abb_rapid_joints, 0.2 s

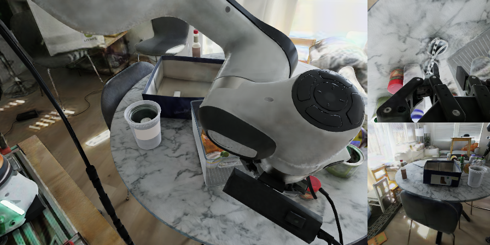R joints -46 33 -8 -100 35 132 -84, 452 -504 115, 30 16 -94, -13 98 12, 34. Camera 133 -579 569, 51 53 -68, 69 -73 -6
MoveAbsJ [-46.4,32.9,-8.0,-99.9,34.6,131.5,-83.7], vmax, fine, tool0;
g_MoveTo 34.0;

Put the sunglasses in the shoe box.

MoveAbsJ [-47.8,34.6,-6.9,-97.4,37.1,131.3,-85.7], vmax, fine, tool0;
g_MoveTo 33.6;
